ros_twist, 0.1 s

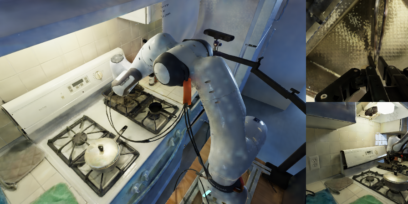R 727 -142 49, 23 -22 -95, 67 74 -1, 14. Camera 31 409 780, 46 -57 -68, -78 -63 0

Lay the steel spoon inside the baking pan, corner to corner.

twist: {linear: {x: 0.000, y: 0.000, z: -0.006}, angular: {x: 0.00, y: 0.00, z: 0.00}}
gripper: {position: 0.000}
